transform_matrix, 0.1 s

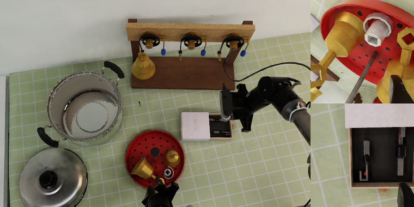R 344 -208 81, 3 24 -97, 99 -15 -1, 14. L 169 62 64, 69 2 -72, -49 75 -45, 26. Camera 95 74 987, 33 -5 -94, -15 -99 0
right matrix: 0.150 0.988 0.026 0.344 0.958 -0.152 0.244 -0.208 0.245 -0.012 -0.969 0.081; gripper: 0.014
left matrix: -0.531 -0.491 0.690 0.169 -0.667 0.745 0.017 0.062 -0.523 -0.451 -0.723 0.064; gripper: 0.026

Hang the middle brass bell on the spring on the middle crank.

right matrix: 0.149 0.988 0.026 0.344 0.958 -0.151 0.243 -0.208 0.245 -0.011 -0.970 0.081; gripper: 0.013
left matrix: -0.553 -0.454 0.698 0.166 -0.621 0.784 0.018 0.065 -0.555 -0.423 -0.716 0.057
